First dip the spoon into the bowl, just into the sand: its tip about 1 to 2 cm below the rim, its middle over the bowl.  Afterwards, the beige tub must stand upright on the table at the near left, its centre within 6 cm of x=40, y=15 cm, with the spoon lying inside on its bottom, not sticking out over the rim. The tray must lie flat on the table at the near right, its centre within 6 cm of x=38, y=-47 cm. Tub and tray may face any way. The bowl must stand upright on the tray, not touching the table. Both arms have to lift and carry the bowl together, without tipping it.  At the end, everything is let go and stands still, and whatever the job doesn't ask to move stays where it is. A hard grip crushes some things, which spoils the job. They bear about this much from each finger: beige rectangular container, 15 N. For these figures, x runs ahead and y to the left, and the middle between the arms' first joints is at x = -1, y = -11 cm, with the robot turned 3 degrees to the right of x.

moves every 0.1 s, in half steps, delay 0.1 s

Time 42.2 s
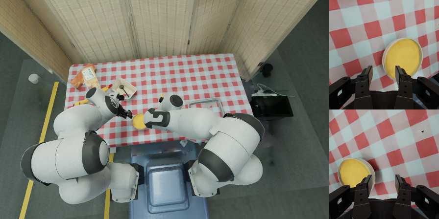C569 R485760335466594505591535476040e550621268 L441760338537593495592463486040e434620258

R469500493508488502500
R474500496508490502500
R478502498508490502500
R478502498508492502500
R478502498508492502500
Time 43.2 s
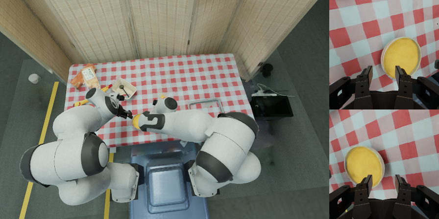C569 R479760331464593504592536484040e548622268 L442760337537593495592463486040e434620257

R496500507506498501500 L499502502
R496500507506498501500
R497500505
R498502503
hold
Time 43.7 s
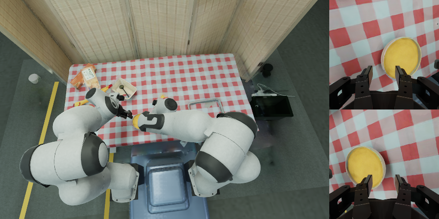C569 R478760332463593506592537486040e547622268 L442760337537593495592463486040e434620257

hold
hold
hold
hold
hold
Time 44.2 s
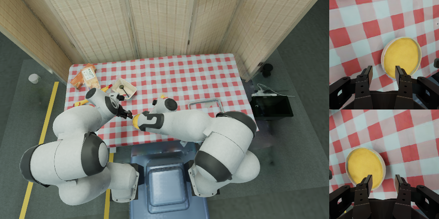C569 R478761332463593506592537486040e546622269 L442760337537593495592463486040e434620259

hold
L500502504
R490518501 L505522503
R482536503 L512540503
R482538503 L512540500
R480546506 L513546498
R480544506 L511542497
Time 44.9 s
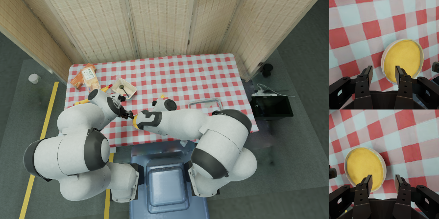C569 R477765332463593506591538486040e543623272 L443765338537593495592463488040e435621262

R478542505 L513538498
R479536504 L512534500
R482530503 L511528502
R485522502 L508520502
R486518503 L508516502
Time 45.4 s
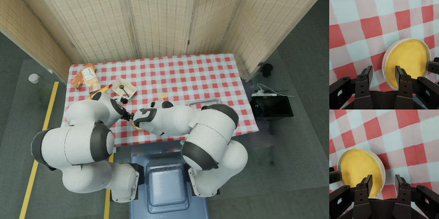C569 R474771333463593506592537486040e537626277 L445771337537593494592463489040e437622269

R486516503 L510516503
R486516503 L510518503
R487518502 L511518502
R489512503 L508514502
R492508502 L506510501
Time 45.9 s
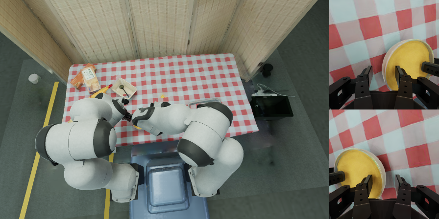C569 R473774333463593506592537486040e534628279 L446774337537593495592463489040e438623272

R493502503 L503504502
R495500501 L503502502
R495498501 L503500502
R495498501 L503500502
R497498501
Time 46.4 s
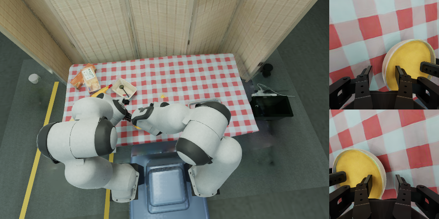C569 R472774333463593506592537486040e533628280 L447774337537593495592463487040e438623273

hold
hold
hold
hold
hold
